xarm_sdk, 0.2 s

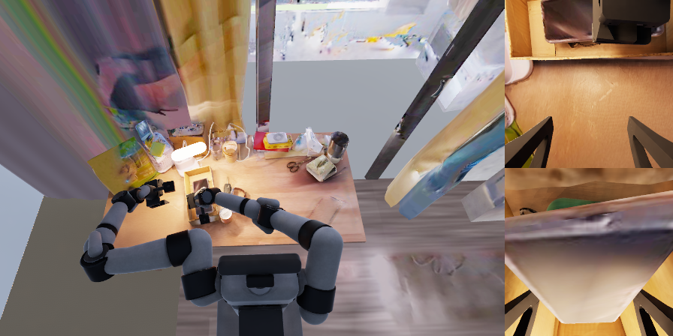R 447 244 53, 42 7 -91, -18 98 -1, 79. L 419 384 163, 28 -37 -88, -96 -17 -23, 62. Camera -153 10 1344, 51 0 -86, -3 -100 -2
right.set_servo_cartesian([446.7, 244.4, 52.6, -179.4, 25.1, -169.2])
right.set_gripper_position(748)
left.set_servo_cartesian([419.5, 384.5, 162.9, -165.3, -23.9, -86.2])
left.set_gripper_position(589)

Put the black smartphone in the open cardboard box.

right.set_servo_cartesian([446.5, 245.1, 52.8, -179.5, 25.0, -169.3])
right.set_gripper_position(850)
left.set_servo_cartesian([419.6, 384.5, 162.8, -165.4, -23.9, -86.2])
left.set_gripper_position(598)
